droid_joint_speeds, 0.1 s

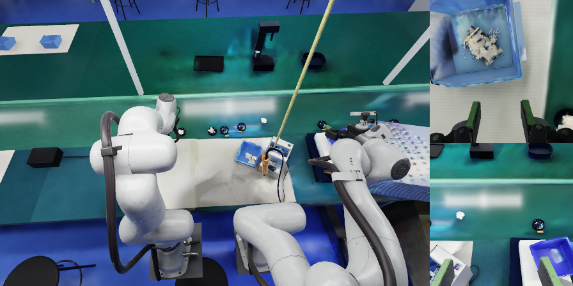R joints 3 -57 -57 -152 -1 154 -53, 352 -546 390, 84 1 -55, 1 -100 0, 86. L joints 1 8 0 -135 18 140 -105, 501 239 112, -3 19 -98, 100 7 -2, 44. Camera -178 6 1176, 52 -3 -85, -6 -100 0

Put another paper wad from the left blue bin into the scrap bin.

[0.00, 0.00, 0.00, 0.00, 0.00, 0.00, 0.00, 0.00, 0.03, -0.03, 0.01, -0.04, 0.02, 0.03, 0.00, 0.48]
